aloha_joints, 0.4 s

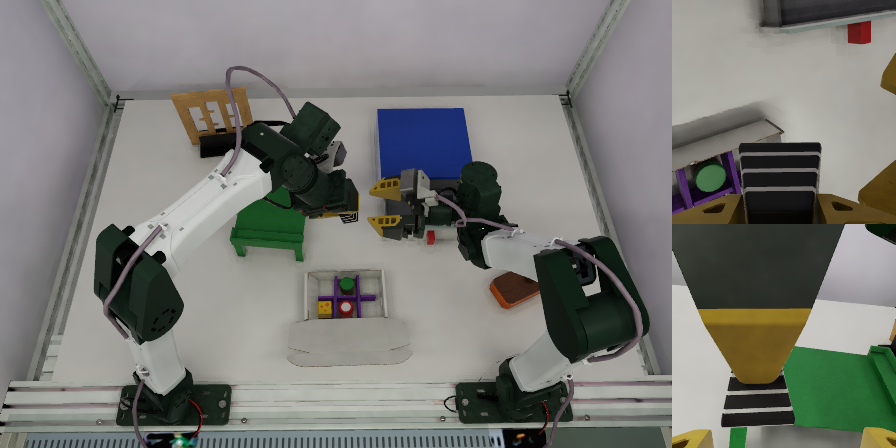R joints 16 91 38 43 -67 -17, 302 -60 192, 12 99 -7, 98 -10 14, 47. L joints -39 104 99 -62 19 -39, 294 -3 196, 9 -49 -87, -10 -87 48, 23. Camera -168 6 954, 50 0 -87, -1 -100 -1
[-0.687, 1.807, 1.729, -1.086, 0.324, -0.680, 0.24, 0.276, 1.591, 0.665, 0.757, -1.165, -0.300, 0.51]

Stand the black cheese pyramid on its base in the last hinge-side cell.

[-0.838, 1.817, 1.746, -1.178, 0.154, -0.819, 0.19, 0.206, 1.335, 0.659, 0.135, -1.039, -0.461, 0.51]
